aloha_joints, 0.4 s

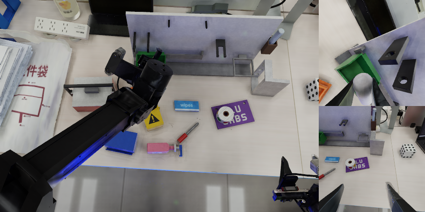R joints -1 25 34 -36 -6 -4, 234 -295 207, 86 7 -50, 9 -100 0, 67. L joints -37 118 87 -10 -35 -85, 499 69 119, 81 11 -57, 55 -46 69, 24. Camera 162 13 759, 31 1 -95, 5 -100 1
[-0.641, 2.056, 1.521, -0.175, -0.609, -1.487, 0.28, -0.014, 0.443, 0.594, -0.629, -0.101, -0.069, 0.76]

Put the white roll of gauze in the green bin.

[-0.635, 2.077, 1.527, -0.128, -0.623, -1.474, 0.15, -0.014, 0.443, 0.594, -0.629, -0.101, -0.069, 0.77]
